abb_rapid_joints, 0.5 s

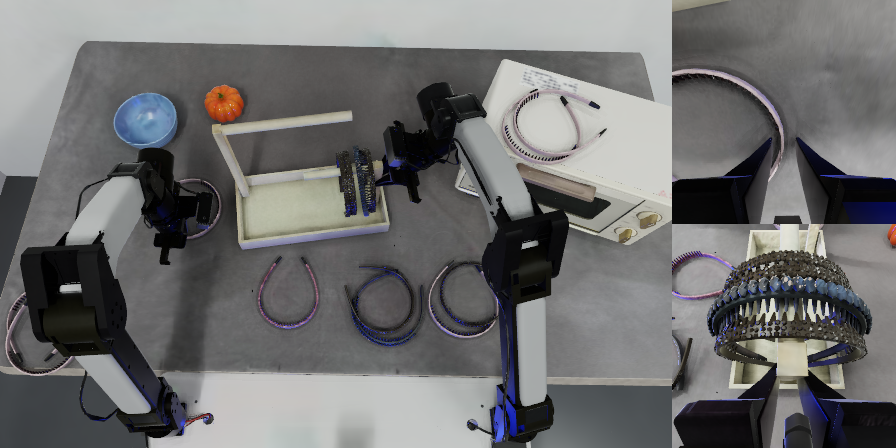R joints 15 135 124 -72 -40 -80, 438 -72 95, -10 64 -76, 99 14 -1, 15. L joints 3 110 74 -54 0 94, 345 324 15, -1 0 -100, -100 2 1, 22. Camera 4 0 929, 38 1 -93, 1 -100 -1
T_ROB_R: MoveAbsJ [15.4,135.3,124.0,-71.8,-39.5,-80.0], vmax, fine, tool0;
T_ROB_R: g_MoveTo 14.6;
T_ROB_L: MoveAbsJ [3.1,110.0,74.3,-53.9,0.1,94.2], vmax, fine, tool0;
T_ROB_L: g_MoveTo 21.7;

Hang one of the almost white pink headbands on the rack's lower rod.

T_ROB_R: g_MoveTo 0.0;
T_ROB_L: MoveAbsJ [2.9,110.1,74.7,-54.3,0.1,94.7], vmax, fine, tool0;
T_ROB_L: g_MoveTo 0.0;
